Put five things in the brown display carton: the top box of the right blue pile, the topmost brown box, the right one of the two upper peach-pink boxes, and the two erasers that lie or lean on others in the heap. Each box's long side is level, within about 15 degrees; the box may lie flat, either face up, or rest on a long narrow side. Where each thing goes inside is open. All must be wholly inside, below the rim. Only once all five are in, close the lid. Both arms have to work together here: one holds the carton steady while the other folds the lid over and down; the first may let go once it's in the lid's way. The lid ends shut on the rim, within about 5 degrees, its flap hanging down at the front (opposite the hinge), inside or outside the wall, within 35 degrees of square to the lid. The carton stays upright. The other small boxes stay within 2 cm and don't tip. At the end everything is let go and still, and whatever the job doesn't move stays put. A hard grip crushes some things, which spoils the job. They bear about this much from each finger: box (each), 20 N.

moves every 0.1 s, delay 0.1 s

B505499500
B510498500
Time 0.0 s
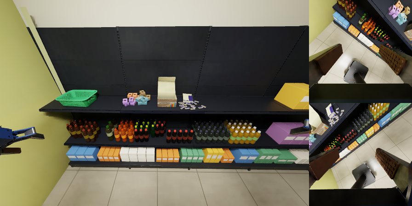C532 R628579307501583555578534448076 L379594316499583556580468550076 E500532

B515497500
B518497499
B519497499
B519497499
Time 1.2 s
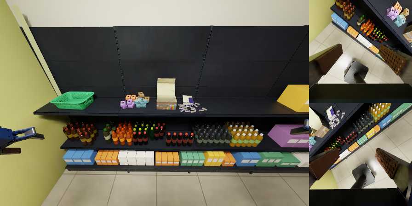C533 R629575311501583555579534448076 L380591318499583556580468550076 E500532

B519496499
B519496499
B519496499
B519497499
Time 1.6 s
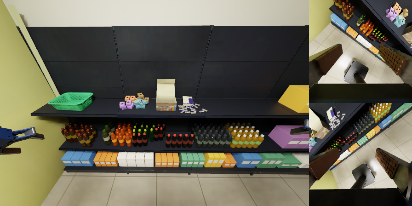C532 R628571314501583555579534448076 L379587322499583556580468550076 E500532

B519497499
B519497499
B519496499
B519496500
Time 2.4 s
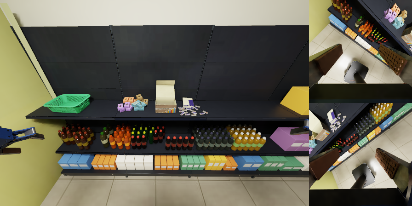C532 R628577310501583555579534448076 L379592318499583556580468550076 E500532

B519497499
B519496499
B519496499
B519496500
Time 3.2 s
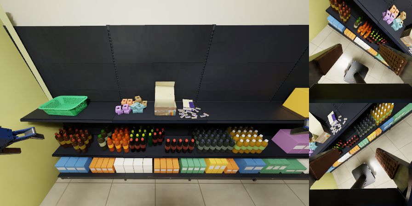C532 R627573312500583555579534449076 L378589317498583556580468551076 E500532

B519496499
B519496499
B519496499
B519496499
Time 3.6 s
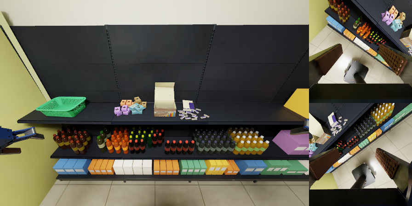C532 R630577311501583555578534448076 L381593320499583556580468550076 E500532

B519497499
B519497500
B519497500
B519496499
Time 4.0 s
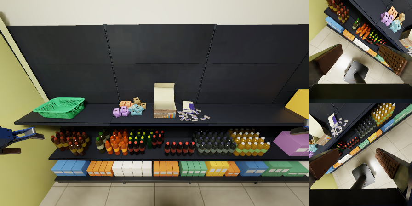C532 R628576308501583555579534448076 L379592316499583556580468550076 E500532

B519496499
B519496499
B519496499
B519497499
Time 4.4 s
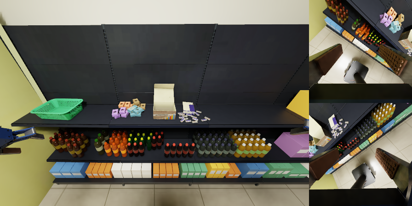C532 R628578308501583555578534447076 L379593318499583556581468549076 E500532

B519497499
B519497499
B519496499
B519496500
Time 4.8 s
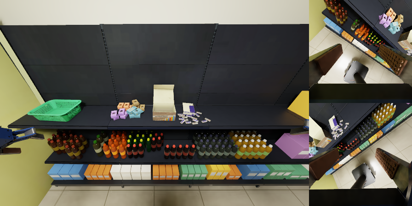C532 R627578311501583555578534447076 L378593321499583556581468549076 E500532

B519496500
B519496499
B519497499
B519497499
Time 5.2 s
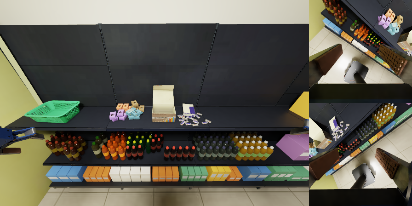C532 R627576309501583555578534447076 L378591320499583556581468549076 E500532

B519497499
B519496499
B519496499
B519496500
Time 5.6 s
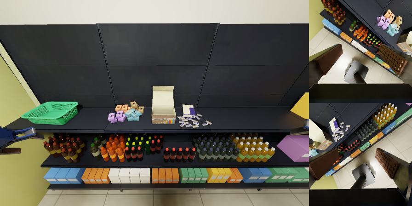C532 R626575312502583555578534447076 L377590322499583556581468549076 E500532

B519496499
B519497499
B519497499
B519497499
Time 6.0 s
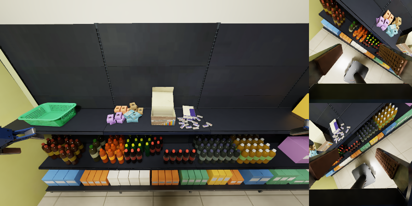C532 R626571309501583555579534448076 L377587317499583556580468550076 E500532

B519496499
B519496499
B519496499
B519496500
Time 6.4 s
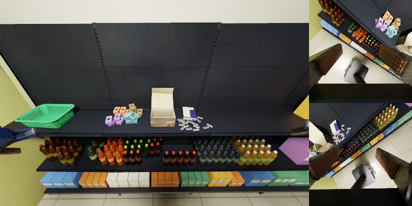C532 R626577312501583555579534448076 L377592319499583556580468551076 E500532

B519497499
B519497499
B519497499
B519496499
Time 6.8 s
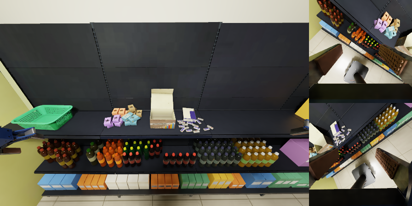C532 R628575310501583555579534449076 L379591317498583556580468551076 E500532

B519496500
B519496500
B519496499
B519497499
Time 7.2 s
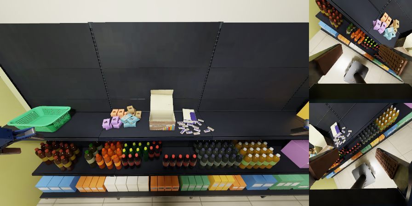C532 R625579314501583555579534448076 L376595321499583556580468550076 E500532

B519497499
B519497499
B519496499
B519496499
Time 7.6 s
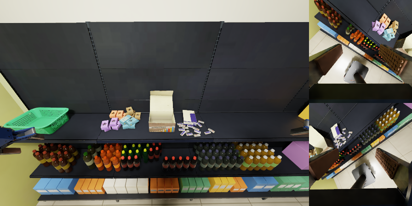C532 R627577312501583555579534448076 L378593320499583556580468550076 E500532

B519496499
B519497499
B519497500
B519497500
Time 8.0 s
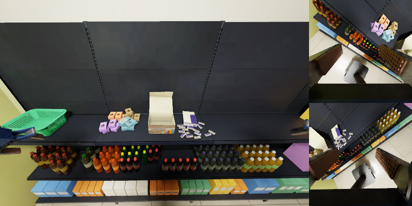C532 R629575306501583555578534447076 L380591317499583556581468549076 E500532

B519496499
B519496499
B519496499
B519496499
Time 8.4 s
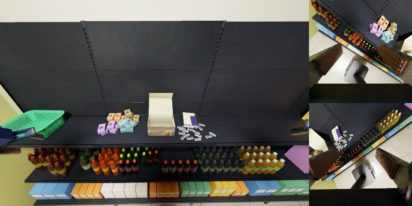C532 R627574309501583555578534447076 L378590319499583556581468550076 E500532

B519497499
B519497499
B519497499
B519496499
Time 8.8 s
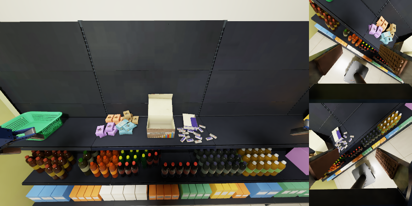C532 R625575310501583555579534448076 L376591317499583556580468550076 E500532

B519496499
B519496499
B519496499
B519497499
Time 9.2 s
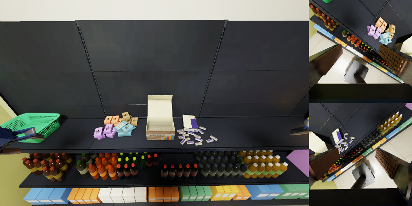C532 R627576312501583555578534448076 L379592321499583556580468550076 E500532

B519497500
B519497500
B519496499
B519496499
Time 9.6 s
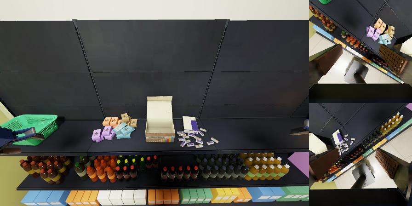C532 R622574308501583555579534448076 L373590315499583556580468550076 E500532

B519496499
B519497499
B519497499
B519497499
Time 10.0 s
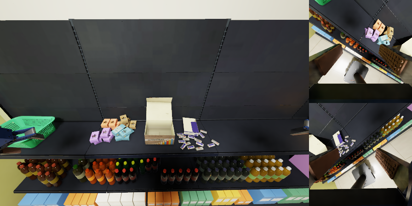C531 R627574313501583555579534449076 L378590319499583556580468551076 E500532

B519496499
B519496499
B519496500
B519496500
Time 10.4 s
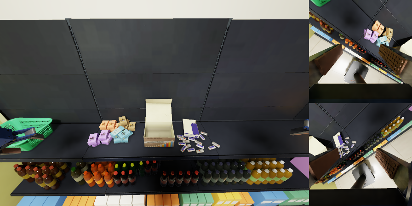C532 R623577310501583555578534448076 L375593320499583556580468550076 E500532

B519497499
B519497499
B519497499
B519496499
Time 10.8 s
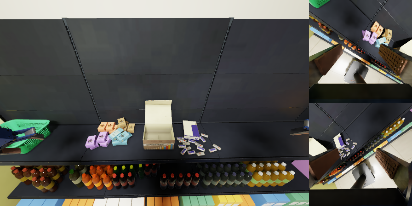C532 R626576312500583555579534449076 L377592318498583556580468551076 E500532

B519496499
B514497499
B509498500
hold
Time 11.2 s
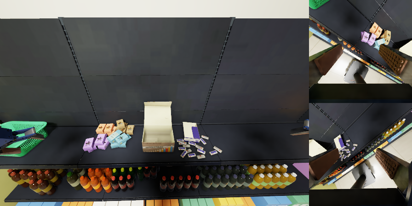C532 R623579307501583555578534448076 L374594317499583556580468550076 E500532

hold
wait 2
L499499501
L496497502
L492496504499499501500
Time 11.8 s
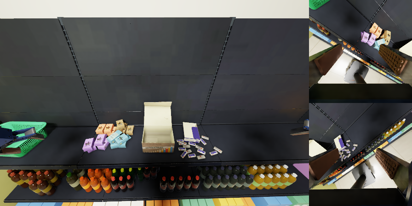C532 R623579307501583555578534448076 L373594316499583555580468550076 E500532

L488493508499499502500
L485491510499500503500
L483489513499499503500
L481487516499499503500
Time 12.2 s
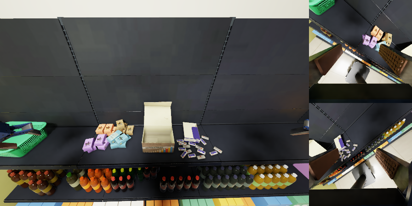C532 R623579307501583555578534448076 L368591320496584554581471551076 E500532

L481485519498500504500
L483483523498499504500
L485483527498499504500
L488483531498500505500
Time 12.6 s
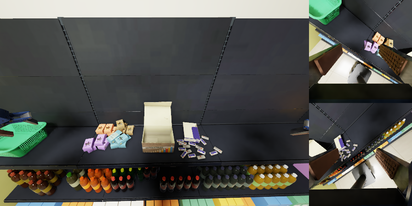C532 R623579307501583555578534448076 L360584329491585552581476553076 E500532

L492483535497501505500
L497484539497501504500
L502488542497501504500
L508492545497501505500
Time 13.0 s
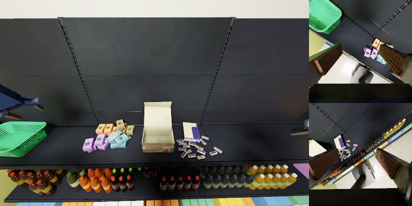C532 R623579307501583555578534448076 L357577346486586550583482553076 E500532

L514496548497501504500
L521502549496502504500
L527509549496502504500
L533515549496503503500
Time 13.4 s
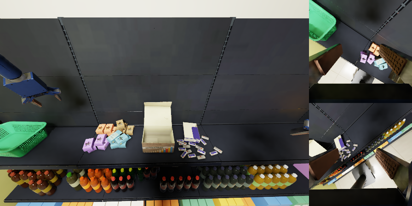C532 R623578307501583555578534448076 L366576370481587546584490553076 E500532

L537522546495503502500
L541528543495503502500
L545534539496503502500
L547540534496503501500
